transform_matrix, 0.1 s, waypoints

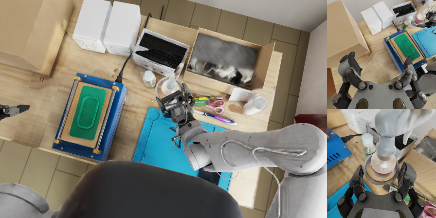R 418 42 69, 71 63 -31, 68 -73 7, 99. L 253 443 261, 74 -32 -60, -41 -91 -2, 121. Camera 204 3 913, 17 5 -98, 28 -96 0
right matrix: 0.182 0.678 0.712 0.418 0.257 -0.732 0.631 0.042 0.949 0.068 -0.307 0.069; gripper: 0.099
left matrix: 0.538 -0.408 0.738 0.253 -0.258 -0.913 -0.316 0.443 0.802 -0.020 -0.596 0.261; gripper: 0.121

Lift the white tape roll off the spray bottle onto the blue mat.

right matrix: 0.261 0.680 0.685 0.421 0.225 -0.733 0.642 0.041 0.939 -0.013 -0.344 0.097; gripper: 0.080
